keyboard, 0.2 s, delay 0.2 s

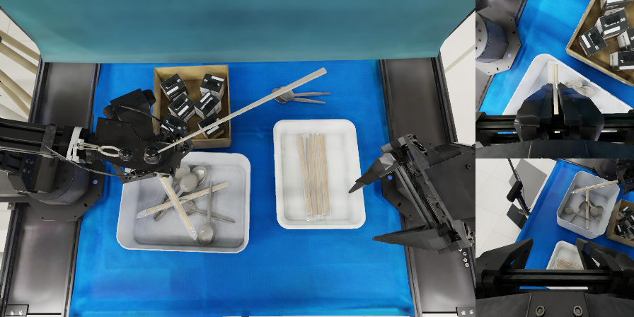R 192 458 44, -68 69 -27, -38 -1 93, 70. L -195 640 184, -36 88 29, 84 17 52, 5. Camera 832, -1 96 26, 100 1 0

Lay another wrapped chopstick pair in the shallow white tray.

L> d49 r2 k5 e10 l6 x5
